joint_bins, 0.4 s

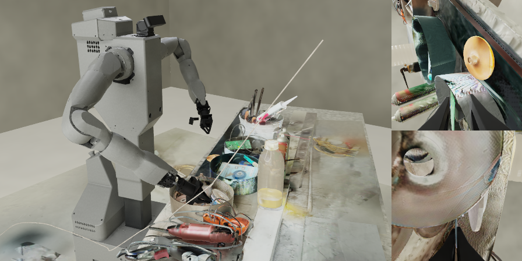R joints -40 -70 87 100 17 -14 -8, 541 -311 67, 77 33 -54, 50 20 84, 2. L joints 28 93 -83 -118 -46 -13 -19, 325 311 150, 44 -73 -52, -27 45 -85, 21. Camera 976 -1649 907, -33 88 -34, 94 35 0

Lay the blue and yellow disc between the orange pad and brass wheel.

129 128 128 128 128 128 128 0 128 128 128 128 128 128 128 64
